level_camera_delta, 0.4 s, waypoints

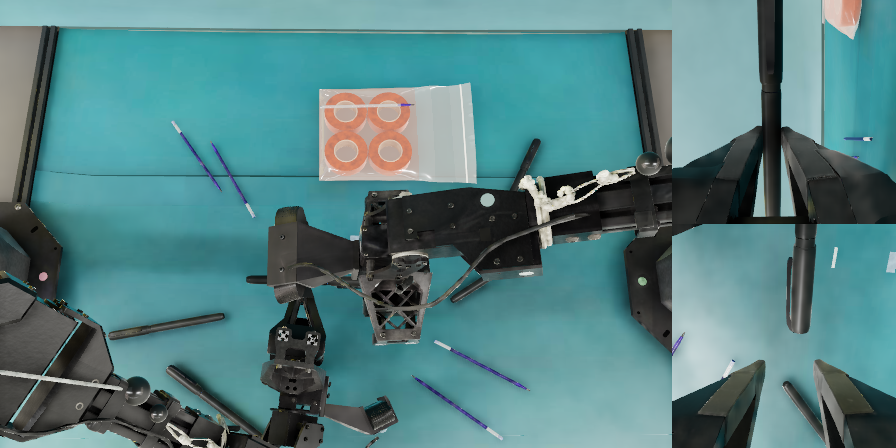R 55 682 146, -2 100 1, -4 -1 100, 26. L -36 706 144, 13 4 99, -7 100 -3, 9. Camera 801, 0 95 30, 100 0 0

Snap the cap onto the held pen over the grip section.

R618474504500504481501 L405513560451521520491
